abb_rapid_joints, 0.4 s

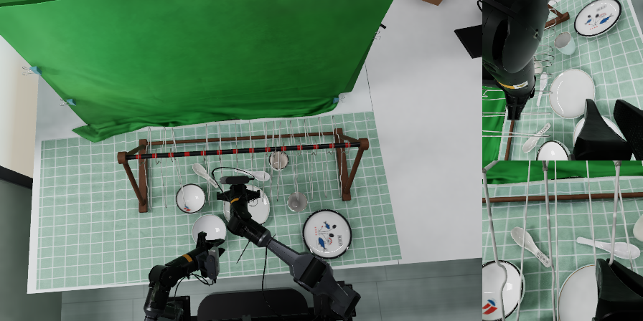R joints 51 122 -110 -36 60 63, 420 35 163, 64 -1 -77, -2 -100 1, 2. L joints -17 58 -49 -45 54 103, 210 104 242, 35 -69 -64, -87 1 -49, 25. Camera 165 41 1524, 24 -2 -97, -7 -100 0
T_ROB_R: MoveAbsJ [50.7,122.3,-109.5,-36.1,60.4,63.0], vmax, fine, tool0;
T_ROB_R: g_MoveTo 2.4;
T_ROB_L: MoveAbsJ [-16.5,57.7,-48.6,-45.5,54.3,103.1], vmax, fine, tool0;
T_ROB_L: g_MoveTo 24.9;

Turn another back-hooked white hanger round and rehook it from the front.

T_ROB_R: MoveAbsJ [51.2,121.6,-108.8,-36.1,60.2,62.9], vmax, fine, tool0;
T_ROB_R: g_MoveTo 14.8;
T_ROB_L: g_MoveTo 25.6;
